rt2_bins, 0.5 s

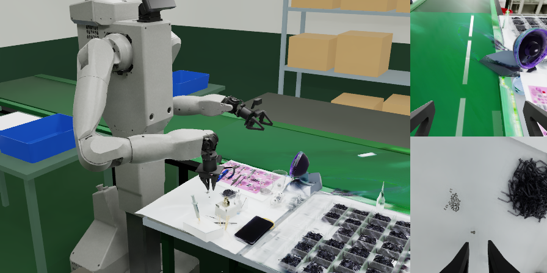R 435 -50 45, -2 12 -99, 96 27 2, 19. L 428 439 173, 94 0 -35, 0 -100 -2, 89. Camera 1367 -1445 880, -53 77 -34, 82 57 0

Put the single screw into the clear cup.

0 127 126 122 128 128 128 201 128 128 128 128 128 128 2
